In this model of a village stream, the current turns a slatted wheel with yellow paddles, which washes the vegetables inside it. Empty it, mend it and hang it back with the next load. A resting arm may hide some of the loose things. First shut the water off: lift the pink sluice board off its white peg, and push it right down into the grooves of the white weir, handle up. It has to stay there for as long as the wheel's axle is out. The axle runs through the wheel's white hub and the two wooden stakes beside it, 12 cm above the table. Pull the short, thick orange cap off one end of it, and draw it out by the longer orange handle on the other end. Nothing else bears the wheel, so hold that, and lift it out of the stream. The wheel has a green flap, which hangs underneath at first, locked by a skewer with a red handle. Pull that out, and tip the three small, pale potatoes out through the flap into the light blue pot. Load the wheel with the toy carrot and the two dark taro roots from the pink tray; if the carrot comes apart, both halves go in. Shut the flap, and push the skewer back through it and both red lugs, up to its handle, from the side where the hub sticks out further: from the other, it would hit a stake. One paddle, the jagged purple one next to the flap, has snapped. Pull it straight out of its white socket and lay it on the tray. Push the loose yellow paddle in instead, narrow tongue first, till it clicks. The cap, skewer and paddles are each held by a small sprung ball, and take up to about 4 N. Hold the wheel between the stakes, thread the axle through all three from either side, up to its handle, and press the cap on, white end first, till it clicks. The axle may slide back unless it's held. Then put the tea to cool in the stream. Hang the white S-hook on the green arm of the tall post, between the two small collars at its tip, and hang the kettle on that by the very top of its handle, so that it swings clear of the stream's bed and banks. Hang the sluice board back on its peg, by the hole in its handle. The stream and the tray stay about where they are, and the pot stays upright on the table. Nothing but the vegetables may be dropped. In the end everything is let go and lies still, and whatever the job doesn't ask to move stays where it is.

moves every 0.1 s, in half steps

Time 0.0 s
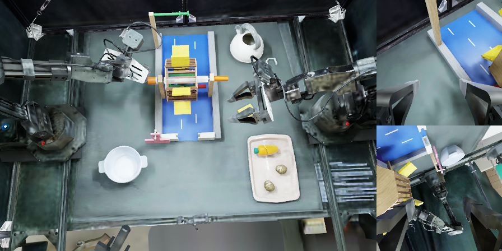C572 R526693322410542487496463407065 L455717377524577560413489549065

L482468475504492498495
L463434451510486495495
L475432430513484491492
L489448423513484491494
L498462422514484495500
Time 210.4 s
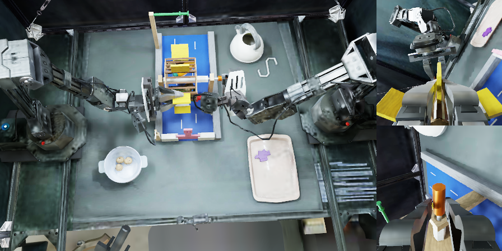C572 R527713359471555578501582443016 L495702338600500503498409541006

R486502503502498500500
R484502503
R486502503
R484502503
R482500503
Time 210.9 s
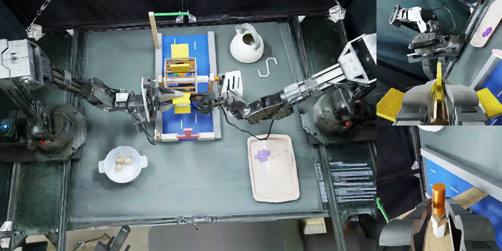C572 R524713359470555578502582443016 L495702338600500503499409541006

R486500503
R492502503
R492500503
R494502504
R492502501
R492502501
R494502502
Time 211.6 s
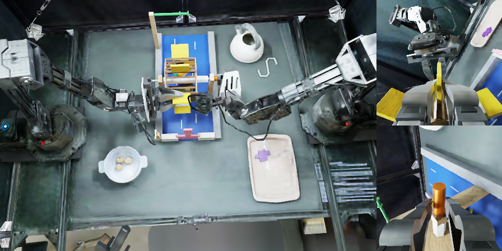C572 R523713359471555578502582443016 L495702338600500503499409541006

R494500502
R494500502
R494500502
R494500502
R494500504
R494500502
R496502504
R496502504
R496502504
R496500504
R496500504 L500500500500502500524
R496500504 L500500500500502500524
R496502504 L500500500500502500518
R496500504
hold
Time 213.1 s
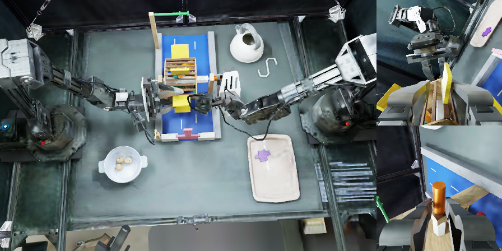C572 R523713359471555578502582443016 L495702338600500503499409541029

hold
hold
L473496490
L445492478
L447492478
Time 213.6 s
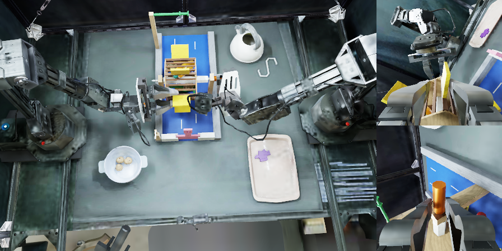C572 R523713359471555578502582443016 L490701337600500503499409541029

L439494480
L427500483500500500500
L423500484
L434512495487494507500
L442528504477490516500
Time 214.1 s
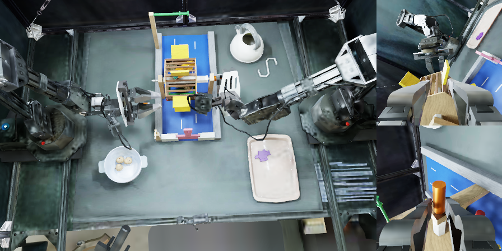C572 R522713359470555578502582443016 L477701335600501505499411546029

L455538509468488522500
L465544512466488522500
L469546512466488522506
L469546514466486524506
L469546514466486524505
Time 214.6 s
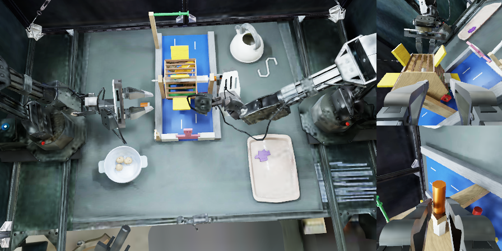C572 R522713359470555578502582443016 L471708338598516511505425566034

L469546514466488524500
L469546514466488524500
L469546514466488524500
L469548510466488524500
L469546510466488524500
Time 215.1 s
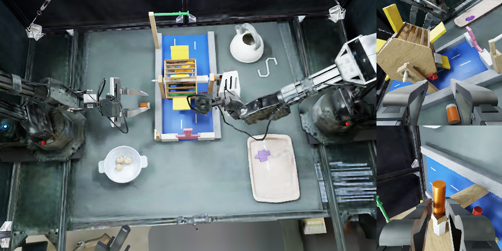C572 R522713359470555578502582443016 L465718342592537514507451587036

L471544512468488524505
L473542514468488522505
L477540514468490522500
L477538514470490522500
L485524509483496515500
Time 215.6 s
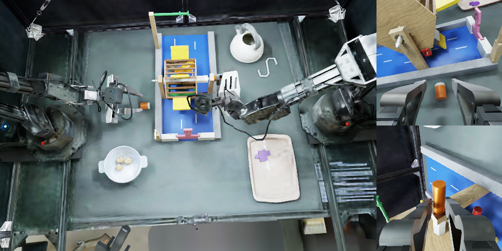C572 R522713359470555578502582443016 L459727345583554510503477597040

L487524507485496513500
L487524507483496513500
L485526509483494515500
L489518507491498509500
L494516506491500507500
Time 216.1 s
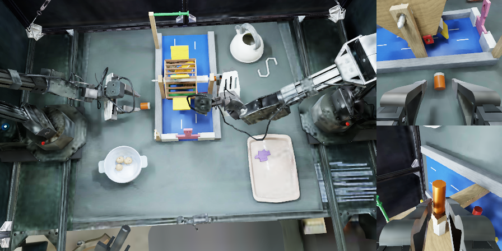C572 R522713359470555578502582443016 L456731346579561507500489599040

L492516503489498507500
L492516505489498509500
L492518505489498509500
L491518507489498509500
L493514508491498507500
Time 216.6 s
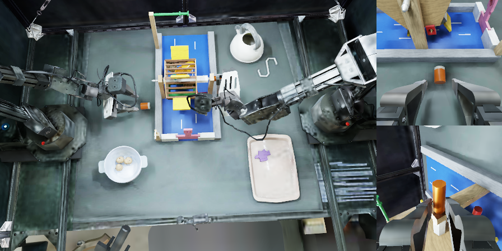C572 R522713359470555578502582443016 L455734347575566503497499600040

L498510504
L500506500
L500506500
L500504500
hold
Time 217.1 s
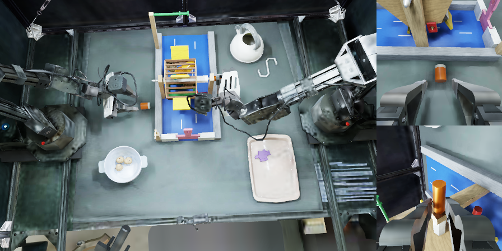C572 R522713359470555578502582443016 L454734347574567502496500600040

hold
hold
hold
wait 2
L514512499
L528524500
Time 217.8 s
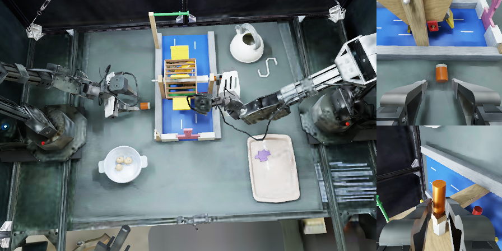C572 R522713359470555578502582443016 L455736348574567503497499600040

L538530497
L540530495
L526518498
L514506499
hold
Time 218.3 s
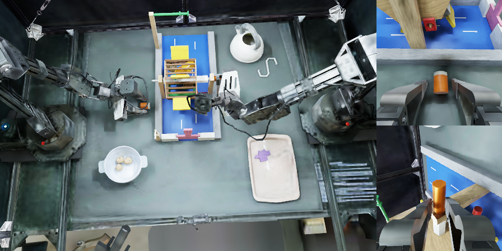C572 R522713359470555578502582443016 L461741347574567502497500600040

hold
L500498496500502498469
L502498498500500498469
L500498498500500500481
L498500498500500500488
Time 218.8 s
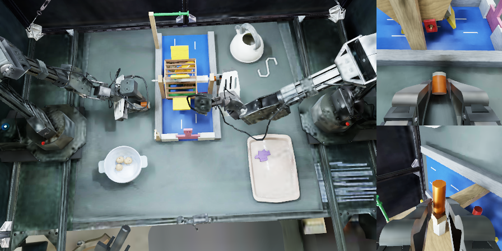C572 R522713359470555578502582443016 L461741348574567503496500600022

L498500496500502500488
L500498498500500500488
L498462500
L498426502
L495400518502502496490
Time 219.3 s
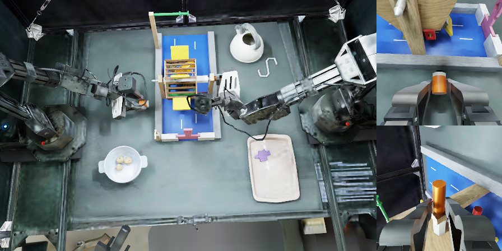C572 R522713359470555578502582443016 L461733346574567501496503600022

L491392535506504494490
L492396558508504499490
L497398568510504503490
L504434550510504505490
L510466531508502503490
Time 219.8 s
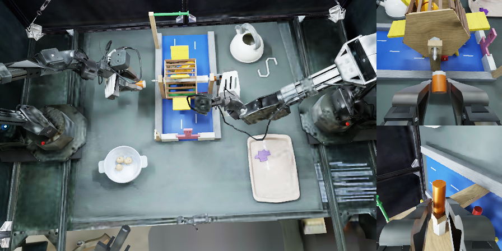C572 R522713359470555578502582443016 L460715355574567501497502600022

L515484517
L519488513
L519492509
L515494509
L509494511
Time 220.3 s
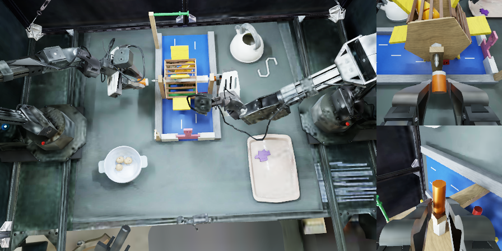C572 R522713359470555578502582443016 L463713356574567501498500600022

L505496510
L505496510
L505496510
L505496510
L505496508
L502498504
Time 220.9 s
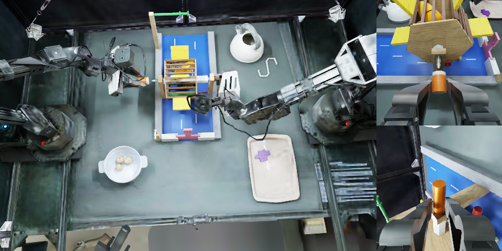C572 R522713359470555578502582443016 L463713357574567502498500600022

hold
hold
hold
R500500500502500500490 L506500498500500502490
L512502497
L512502497
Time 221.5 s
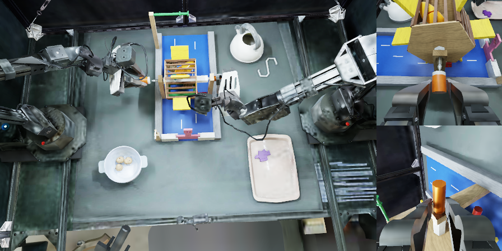C572 R522713359470554578502583444016 L464713358574567502496501600022

L512502497
L512500499
L516498499
L516498497
L512498497
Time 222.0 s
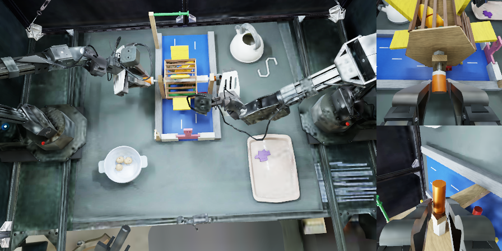C572 R522713359470554579502583444016 L467713358574568502497500600022

L504498498
hold
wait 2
L506496496
L512496495
R496498496500498500490 L517494493500500498490
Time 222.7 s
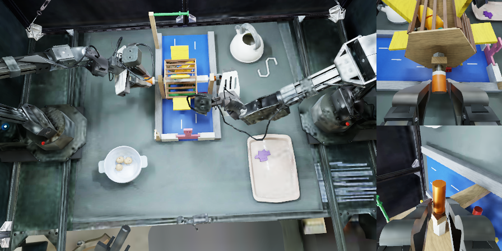C572 R522713359470554579502583444016 L468713357574568502496501600022

R492496495502496502490 L521492493498502496490
R488494493502494502490 L525490494
R485492491502492502490 L527490492
R479490490504490502490 L521490491
R475486488504490502490 L513492493
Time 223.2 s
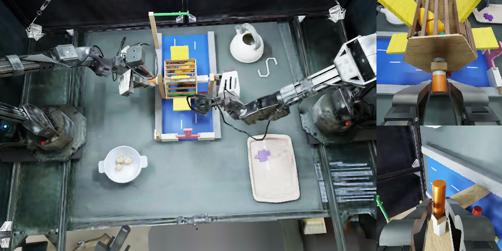C572 R522713359470554579502583444016 L471713357574567502496502600022

R479488490502492504490 L508494495
R483490491500494502490 L504496498502502498490
R487494491 L502500500502502500490
R490496495498498502490 L502500498
R496498496498500500490
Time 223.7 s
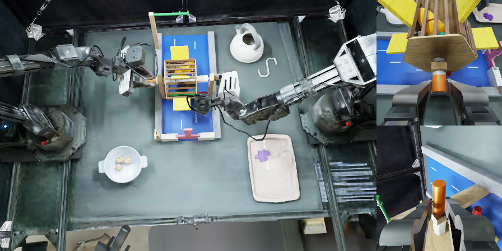C572 R522713359471554579502583444016 L471713357574567502496501600022

R496498496
R494498496
R496498496
R496498496
R496498496
R496498496
R496498496
R496498496
R494498496
R496498496
R496498496
R496498496
R496498496
R496498496
R496498496500498500519 L502498498502502500517
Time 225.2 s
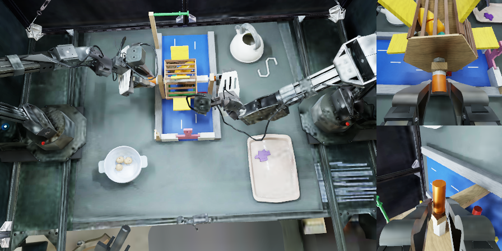C572 R522713359471554579502583444016 L471713358574568502496501600022

R496498496500498500519 L502498498502502500517
R498500498498498500514 L500498498502502500512
R506504498 L496502502
R506504498 L496502504
R506502500
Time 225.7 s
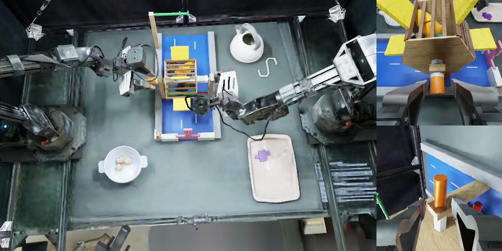C572 R520713359469554578502582443034 L471713357574567502498500600037

R506502500
R520480479498506502500 L481468507502496496500
R537458457496510506500 L467436512505492490500
R543452465491518509500 L485420519511486483500
R539458487487524515500 L508424523516482479500
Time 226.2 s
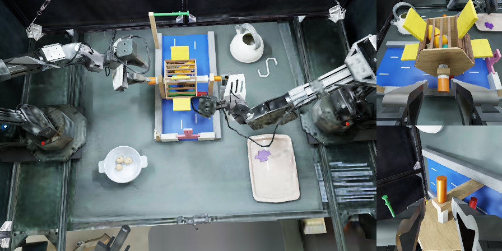C572 R526707353473556578495580441034 L469703360578562509492495600037

R530470504487524515500 L519442517513484483500
R529474510487524515500 L527438518513484481500
R531474514485526517500 L532428522516482477500
R527478516487524515500 L529434518514484479500
R531484518487526517500 L527432514512480477500
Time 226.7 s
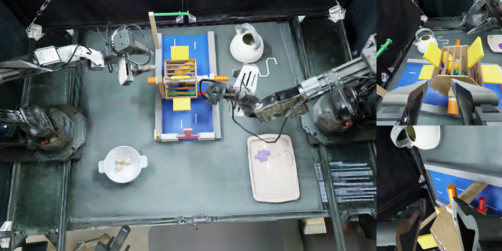C572 R533702354479562576477572435034 L474690365583549526477487597037

R535486519487528519500 L527422516512478475500
R531490518489524513500 L523432510510482479500
R537496521489526513500 L522428506508480478500
R543502521487530515500 L524418504506474474500
R535502521489524511500 L520430499504478478500
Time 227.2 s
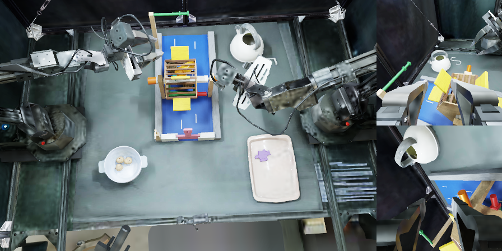C572 R539699356484567573455561435034 L479675367585532543460485590037

R538506523489526513500 L519436487495474482500
R546510527487530517500 L517434483491468479500
R552516530485534519500 L521448463485464483504
R552520532484536521500 L522468451481464491504
R554528532485536519495 L516500441478464500500
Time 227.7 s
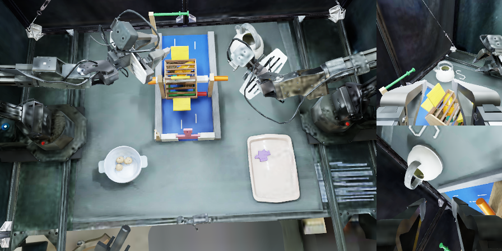C572 R549700361490572568433546442033 L482665361574528561437498578040

R554534532485536519495 L511522437475464508500
R554540534485534519500 L507536434479466513500
R552542534485534517500 L505542434481468517500
R538534525489524511500 L501532452489478513500
R538538525491524509500 L501534452491478513500
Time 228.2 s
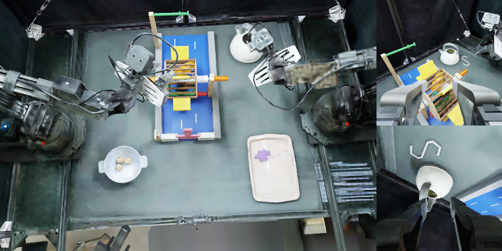C572 R558706367494578562415529456029 L483674347555545571421501561040

R540544527489526511500 L500540450491474515500
R538542527491524509500 L499536452493478514500
R538546529491524509500 L500536450497478512505
R542552529489526511500 L502542448497474512505
R540548529489526511500 L502540450499476512500
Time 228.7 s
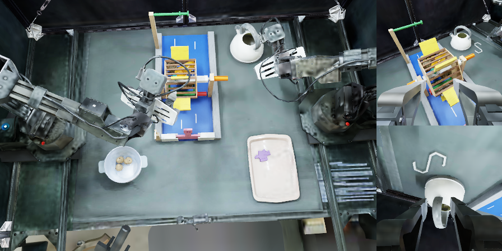C572 R565714372496582557406516470029 L482684337534554577411494544044

R542552529489526509500 L504540448501476510500
R542558529489524509500 L506544448503474508500
R542560527489524509500 L508544450503474508500
R542560527489524509500 L514548451506476504500
R542564527489524507500 L519550453508474499500
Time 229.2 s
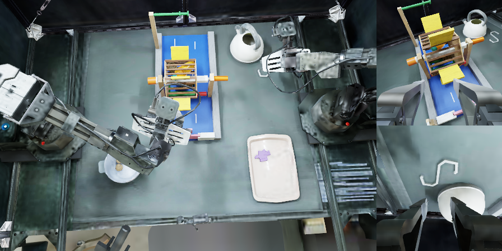C572 R572724378496585552401503487029 L484696326514555582404487525044

R544566529489524507500 L521554453510474497500
R533550518492516503500 L514532469508484497500
R522532508494508500500 L520532473506486494500
R512520499 L528540472509484489500
R510516497 L532550470511482487500
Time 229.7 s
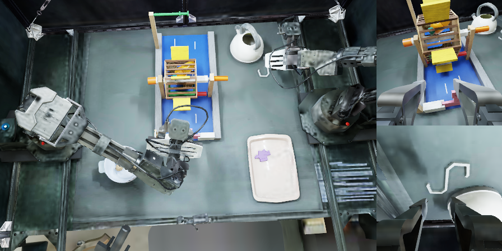C572 R576729381496587550400499495029 L488709318502551586401489509044

R512514497498502496500 L524534476509486491500
R512514497498502496500 L521526481507490490500
R508510499 L521520485507492488500
R504506500 L521520487507494488500
R504502500 L519512489505496488500
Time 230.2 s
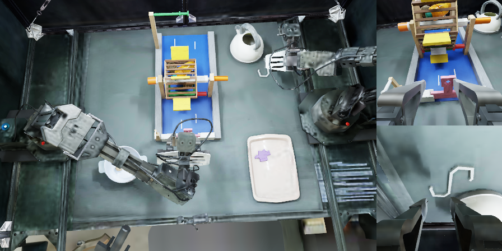C572 R577731381498587549400500496029 L493718315498547588400494501044

L517506491505496488500
L513502493505498490500
L513500493505498492500
L513498493505498492500
L511498493505498492500
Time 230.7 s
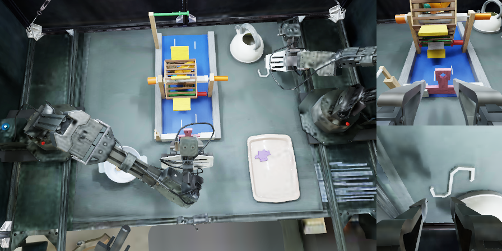C572 R577731381498587549400500496029 L495722313497546589400497498044

L511498493505498492500
L508494495505500492500
L506486496504500494500
L504484498502500494500
L504482498502502494500
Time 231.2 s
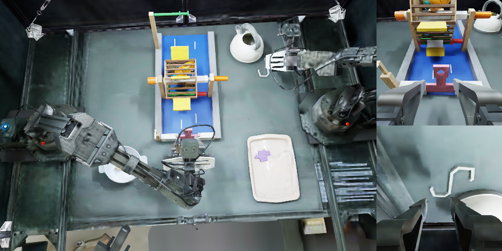C572 R577731381498587549400500496029 L496723313496546589400498496044

L504484498
L502484498
L502486498
L502486500
L500490500
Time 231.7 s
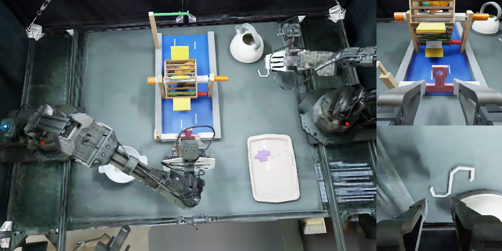C572 R577731381498587549400500496029 L496722313498545590400500497044

L500490500
L500494502
hold
hold
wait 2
R477518508 L500496502494500500500
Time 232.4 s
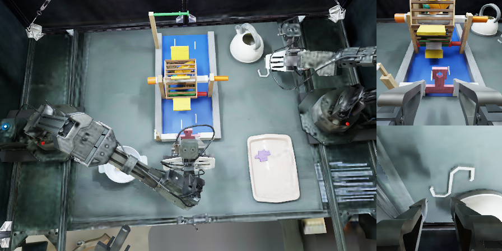C572 R577732381499587549400500497029 L496721313498545589400501498044

R453534517 L500494504488500499500
R451528517 L500494504488500501500
R465510512 L499508520494500502500
R479498507 L498520534
R485506509 L499522542
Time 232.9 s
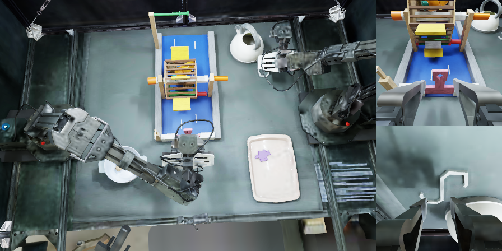C572 R573737383500587549400501498029 L496722315499549587400501499044

R485514513 L499520542
R487514515 L500516532
R491512515 L501510520
R493512516 L501504508
R493510516 L500502506
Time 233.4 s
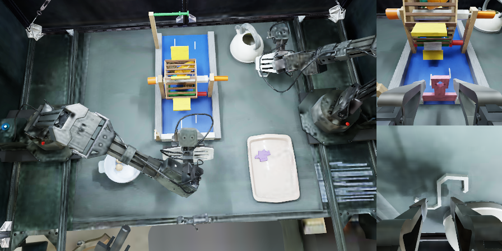C572 R572740385499587549400501497029 L496724319499550587400501499044

R493510514 L500502504
R493510514 L500500504
R493510512 L500502504
R493510510 L500502504
R493506508 L500502504
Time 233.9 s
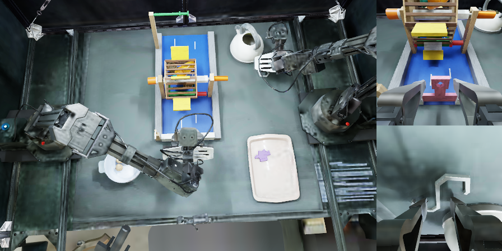C572 R571742387498587550400500496029 L496724320499550587400501498044

R496504504
R498504502
R496506502
R496504502
R498504500
R498504500
R498504500
R498504500
R498504502
R498504500
R498504500
R498504500
R500506500
R498504500
R498506500
R498510500
R498510500496502500471 L500500500500498500471
R498510500496502500471 L500500500500500500471
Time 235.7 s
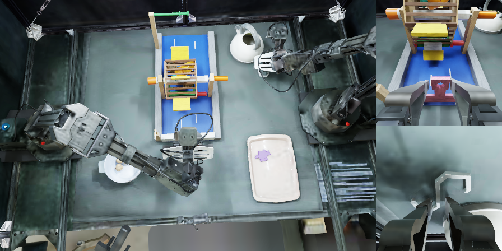C572 R571742388499586551400500497010 L496724320499550587400501498030

R500500500500500500485 L500500500500500500483
R500500500 L500500500500500500489
L500500500500500500489
L500500500500500500489
hold
